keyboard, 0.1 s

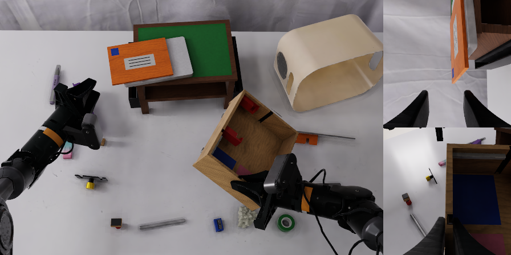R 95 797 278, -87 37 33, 43 22 88, 6. L -216 778 481, 46 12 88, 2 99 -15, 33. Camera 972, 0 89 45, 100 0 0

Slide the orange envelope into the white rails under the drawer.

R> d1 f2 i1 x6 L> d2 f4 w1 e1 x1
